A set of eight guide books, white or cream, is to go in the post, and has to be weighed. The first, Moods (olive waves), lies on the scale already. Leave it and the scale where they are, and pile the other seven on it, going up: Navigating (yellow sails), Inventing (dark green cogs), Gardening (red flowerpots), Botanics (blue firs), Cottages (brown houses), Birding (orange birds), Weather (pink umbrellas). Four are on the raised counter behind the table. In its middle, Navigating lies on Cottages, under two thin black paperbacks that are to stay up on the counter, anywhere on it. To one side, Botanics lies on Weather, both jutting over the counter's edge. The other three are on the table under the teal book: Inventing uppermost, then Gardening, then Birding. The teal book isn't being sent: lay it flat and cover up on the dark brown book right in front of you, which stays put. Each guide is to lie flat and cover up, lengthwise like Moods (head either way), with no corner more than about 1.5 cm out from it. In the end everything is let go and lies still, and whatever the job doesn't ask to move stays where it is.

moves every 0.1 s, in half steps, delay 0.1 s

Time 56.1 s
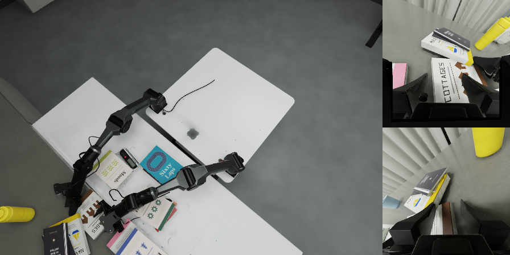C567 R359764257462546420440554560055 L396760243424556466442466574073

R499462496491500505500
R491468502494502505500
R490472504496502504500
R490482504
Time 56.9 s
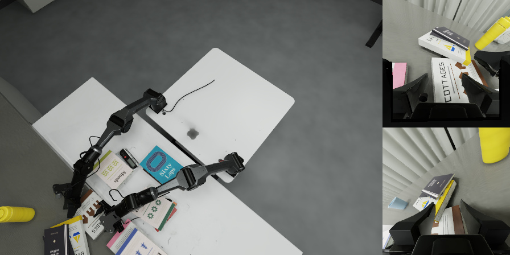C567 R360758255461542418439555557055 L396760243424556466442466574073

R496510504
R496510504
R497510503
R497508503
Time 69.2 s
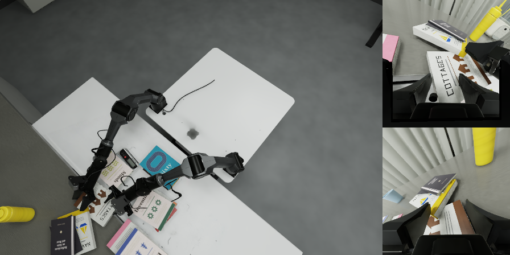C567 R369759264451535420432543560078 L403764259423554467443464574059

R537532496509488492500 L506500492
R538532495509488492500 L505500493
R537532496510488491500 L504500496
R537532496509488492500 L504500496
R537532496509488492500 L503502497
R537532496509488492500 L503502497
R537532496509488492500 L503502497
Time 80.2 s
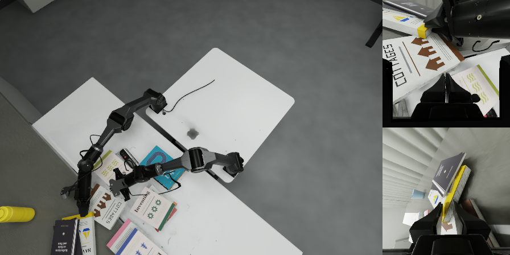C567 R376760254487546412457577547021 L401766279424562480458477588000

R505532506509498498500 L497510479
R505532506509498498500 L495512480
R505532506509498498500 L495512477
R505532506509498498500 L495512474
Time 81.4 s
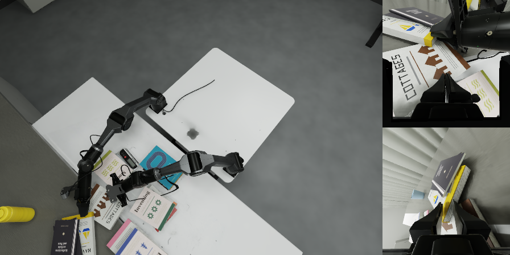C567 R376760254486546412457577547021 L399764274424562480458478588000

R507530505509496498500 L500518494
R507530505509496498500 L502518493
R507530505509496498500 L503518494
R507530505509496498500 L503516497
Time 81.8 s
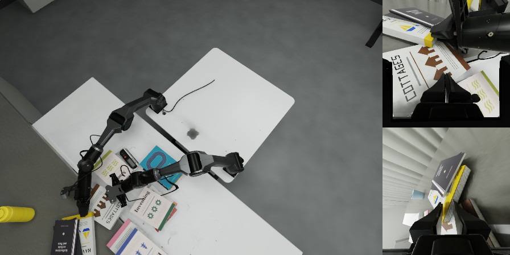C567 R376760254486546412457577547021 L398764274424562480458477588000

R507530505507496496500 L503516497
R507530505507496496500 L503514497
R508530503509496498500 L504514499
R507532505507496499500 L504514499
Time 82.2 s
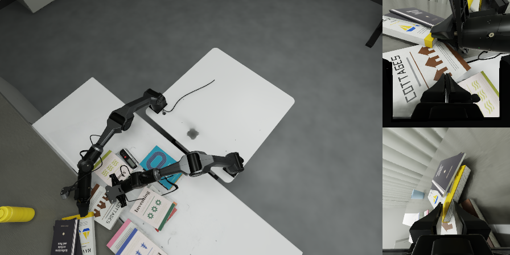C567 R376760254486546412457577547021 L398764273424562480458477588000

R507530505507496496500 L504512499
R507530505509496498500 L504512499
R510532505509496498500 L504512499
R508532503507496496500 L504512499
R507532505507496496500 L504510499
R507530505507496496500 L504510499
R507532505509496498500 L503510500
R507532505509496498500 L503510500
R510530505507496496500 L503508500
R510530505507496496500 L503508500
R508532503507496496500 L503508500
R507532505509496498500 L503508500
R507532505509496498500 L501508499
R510532505507496496500 L501506499
R507530505507496496500 L503506500
R507530505507496496500 L503506500
R510532505509496498500 L501506499
R507532505509496498500 L501506499
R507532505509496498500 L501506499
R507532505507496496500 L501504499
R510530505507496496500 L503504500
R510530505507496496500 L501504499
R508532503509496498500 L501504499
R507532505509496498500 L501504499
R507530505507496496500 L509494516490508495500
R507530505507496496500 L517482530479516492500
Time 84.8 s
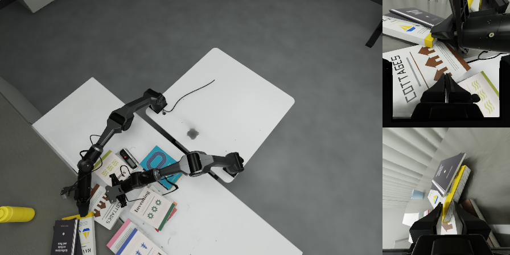C567 R376760253486546412457577547021 L398764273424562480458477588000

R510532505507496496500 L522476539472524490514
R510532505509496498500 L521470546469528490507
R507532505509496498500 L510468540468530492509
R507530505507496496500 L502468528468530494500
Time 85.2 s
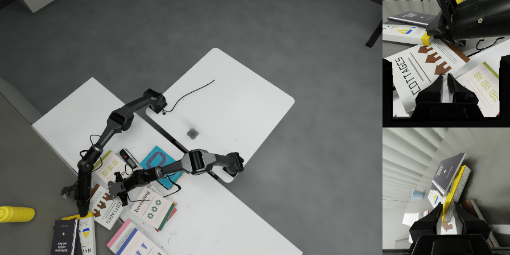C567 R376760253486546412457577547021 L403765276427565479469495595008

R507530505507498496500 L496468525468532497513
R508530503507496496500 L495466521468532497510
R507530505509496498500 L494466517469532499515
R507530505507496496500 L492464512470530500510
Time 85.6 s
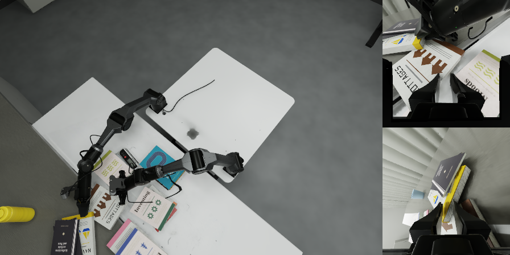C567 R376760253486546412457577547021 L403765278428566481487514598024

R510530505507496496500 L493462510469528502515
R508530503507496496500 L491460505469528502510
R507530505509496498500 L487464498476522506513
R510530505509496498500 L485466495484516509509
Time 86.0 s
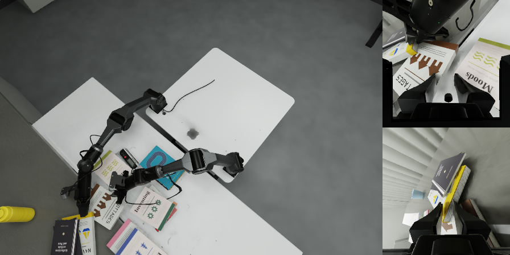C567 R376760253487546412457577547021 L404767279429568482505530595042

R508530503507498496500 L481468491491508511505
R508530503507498496500 L479470489492506512500
R507530505507498496500 L478472488492504512500
R505530506507498496500 L478476488492506512500
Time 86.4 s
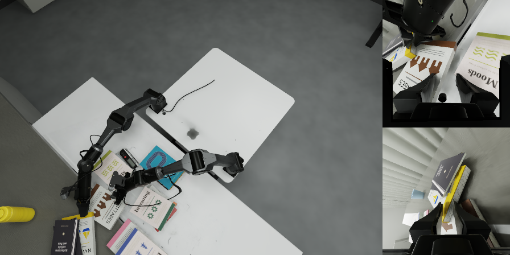C567 R376760253487546412457577547021 L404767277429568483511535593046

R505530506507498496500 L478476491495504513500
R505530506507498496500 L480476494498502513500
R505530506507498496500 L482476498501498513500
R507530505506498497500 L482474498504498513500
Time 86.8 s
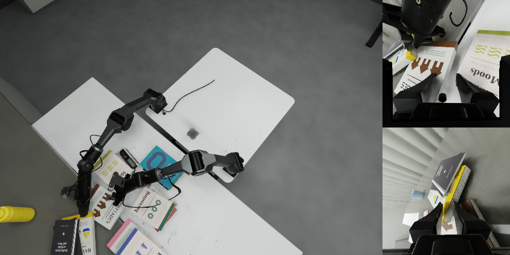C567 R376760253487546412457577547021 L403767276428567483514538592046

R507530505509496498500 L482474498504496513500
R507530505509496498500 L483474499502498511500
R505530506509498498500 L486478502502498511500
R507530505507498496500 L489478502501498510500
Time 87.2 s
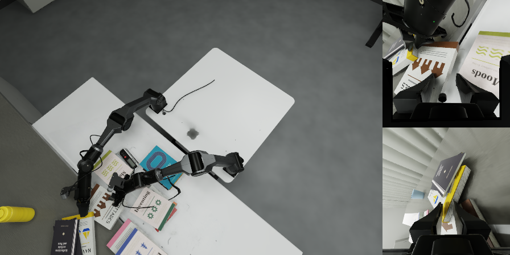C567 R376760253487546412457577547021 L402767276427566483512537592046

R507530505507498496500 L490480504501500507500
R505530506506498497500 L493480504500500506500
R505530506507498496500 L494480505
R505530506509496498500 L496482504
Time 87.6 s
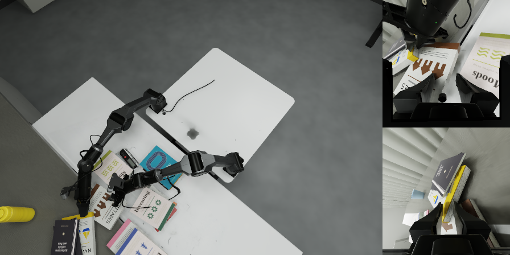C567 R376760253486546412457577547021 L402767275427566483511536593046

R507530505509496498500 L496482504
R507530505507496496500 L496484504
R507530505507496496500 L496484504
R510530505507496496500 L497486503
R508530506509496498500 L499486501
R507530505509496498500 L499488501
R507530505509496498500 L499488501
R510530505507496496500 L499488501
R510530505507496496500 L499490501
R508530503507496496500 L499490501
R507530505507496499500 L499490501
R507530505509496498500 L499490501
R508530506509496498500 L499492501
R510530505509496498500 L499492501
R508530503507496496500 L499492499
R507530505507496496500 L499492499
R507530505507496496500 L499494499
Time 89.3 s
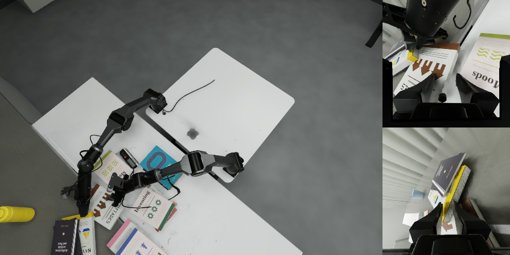C567 R376760253486546412457577547021 L401767275426565483511536593047

R510530505509496498500 L500496500
R508530506509496498500
R507530505507496496500
R507530505507496496500
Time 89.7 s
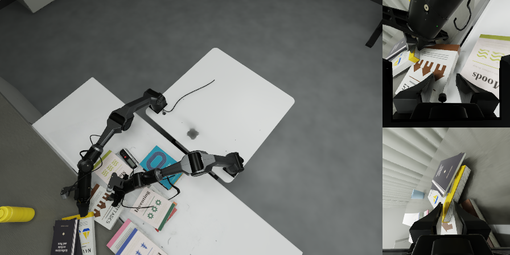C567 R376760253486546412457577547021 L401766275426565483510537592047

R510530505507496496500
R508530506509496498500
R508530503509496498500 L496500493
R507530502509496498500 L492498486
R507530502507496496500 L490498480
R506530503507498496500 L490506477
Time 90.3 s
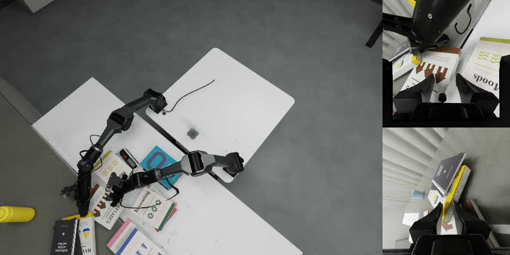C567 R376760253487546412457577547021 L400763275424563482510538592047

R507530505506498497500 L493516474
R508530506506498497500 L495518474
R507530507507498499500 L495516474503498497500
R507530510509498498500 L493514469
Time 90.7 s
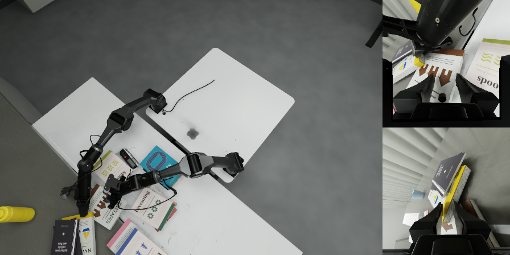C567 R376760253486546412457577547021 L398763273425564483512537592047

R508530509509496498500 L494512470
R509530510509496498500 L494512464499496501500
R512530510509496498500 L492510459497494503500
R512530510509496498500 L490510457498494504500
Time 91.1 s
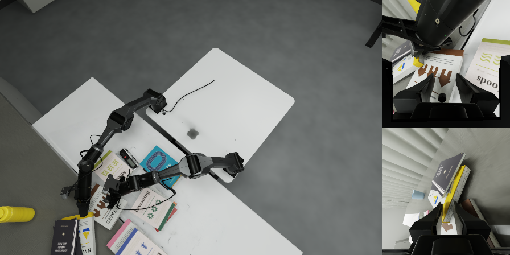C567 R376760253485545412458578547021 L398763273426565485513536592047

R512530510509494498500 L491508451497494506500
R515530511510492496500 L491508446497494506500
R515530511511492498500 L492506444497492506500
R515530511511492498500 L495508445497492506500
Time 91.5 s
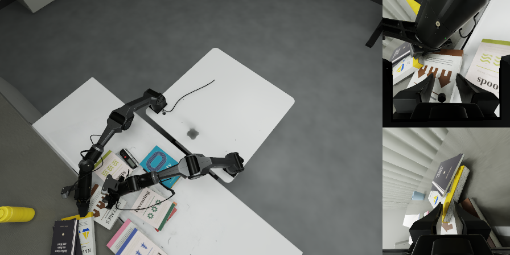C567 R375760253484545412458578547021 L397763273426566486514536592047

R515528511510492496500 L498508445495492507500
R514528509510494496500 L498508445495492507500
R514528509510494496500 L498508445495490507500
R514528509510494496500 L498508445495490507500
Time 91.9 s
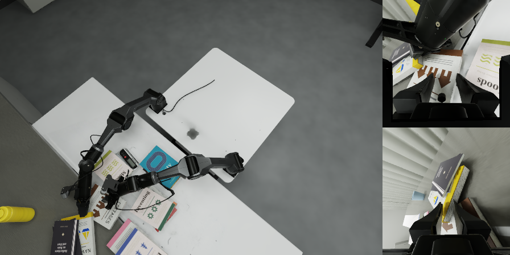C567 R375760253484545412458578547021 L397763273426566486514536592047

R514528509510494496500 L498508445495490507500
R514526509510494496500 L497508446497490506500
R514528509510494496500 L497508446497490506500
R514526509510494496500 L497508446495490507500
R514528509510494496500 L497508446495490507500
R514528509510494496500 L497506446495492507500
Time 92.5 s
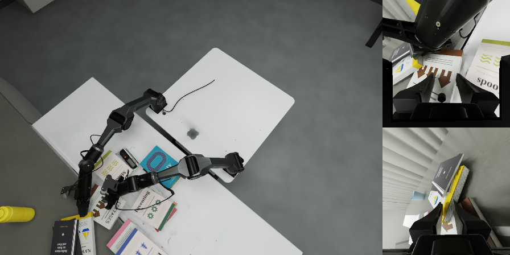C567 R375760253484545412458578547021 L397763273426566486514535592048

R514528509510494496500 L497508446495492507500
R514528509510494496500 L497506446495492507500
R500500500500500500500 L500500500500500500500
hold
L500502494
R504504502 L500502494
R503504500 L500502494
R503506500 L500502494
R503508500 L500502494
R504508502 L500502494
R504508502 L500502494
R504510502 L500502494
R504510502 L500502494
R504512502504498499500 L500502494
R504512502 L499502496
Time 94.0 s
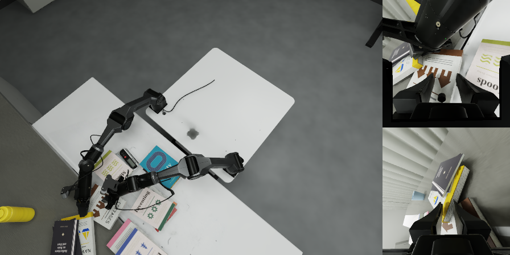C567 R375760253484544412458578547021 L397763273426566486514536592048

R506512503 L499502496
R507514502 L499500496
R506514503 L499500496
R506516503
R506516503
R507518505506496500500
R507520505507496499500
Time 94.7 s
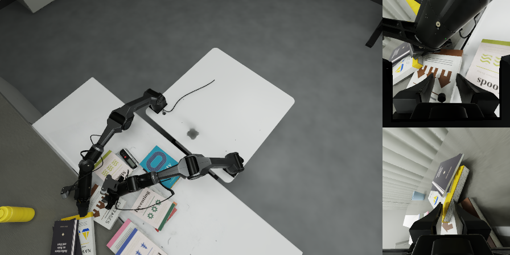C567 R375760253484544412458578547021 L397763273426566486514536592048

R508520503507496499500
R508520503506496497500
R510522505506496497500
R510522505507496499500
